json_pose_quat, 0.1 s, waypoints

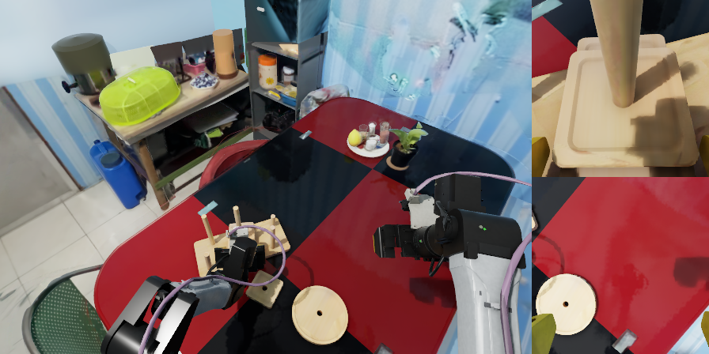R 273 -275 299, 46 2 -89, -1 -100 -2, 94. L 396 119 56, 81 7 -59, 8 -100 -1, 94. Camera -49 4 852, 69 4 -72, 2 -100 -3
{"right": {"position": [0.273, -0.275, 0.299], "rotation": [0.011, -0.972, 0.007, -0.235], "gripper": 0.094}, "left": {"position": [0.396, 0.119, 0.056], "rotation": [0.021, -0.891, -0.032, -0.453], "gripper": 0.094}}

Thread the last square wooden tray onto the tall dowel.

{"left": {"position": [0.397, 0.117, 0.080], "rotation": [0.017, -0.892, -0.030, -0.450]}}
